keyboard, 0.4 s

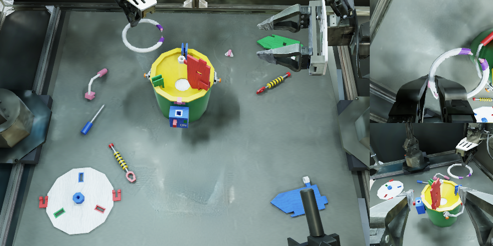R 143 525 429, -97 19 13, 15 7 99, 63. L -137 678 618, -3 100 -1, 60 1 -80, 9. Camera 836, -1 90 44, 100 1 0

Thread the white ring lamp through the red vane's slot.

R> a22 s8 k6 e5 l2 L> d15 r43 s12 e5 x9
